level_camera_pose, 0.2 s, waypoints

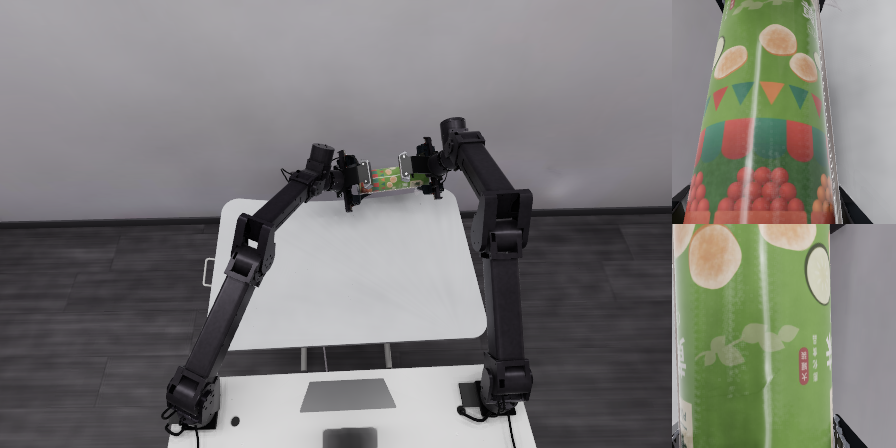R 211 888 676, -39 87 31, -11 -38 92, 69. L 63 894 660, 77 54 35, 11 43 -90, 69. Camera 976, -2 86 50, 100 2 0
R553722419461587531489462592069 L516723415577554535511543410069

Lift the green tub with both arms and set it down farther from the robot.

R552728420461586531489462592058 L515729416577554535511543410058
